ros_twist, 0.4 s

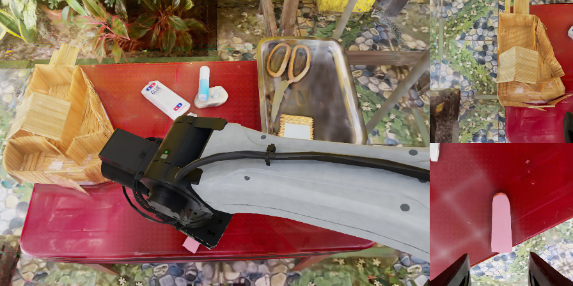R 152 29 72, -1 2 -100, -52 -85 -1, 46. L 277 360 318, 47 1 -88, 1 -100 -1, 98. Camera 45 1 568, 45 -1 -89, -2 -100 0

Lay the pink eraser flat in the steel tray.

right_twist: {linear: {x: -0.003, y: 0.000, z: -0.095}, angular: {x: -0.02, y: -0.02, z: 0.02}}
right_gripper: {position: 0.046}
left_twist: {linear: {x: 0.000, y: 0.000, z: 0.000}, angular: {x: 0.00, y: 0.00, z: 0.00}}
left_gripper: {position: 0.098}
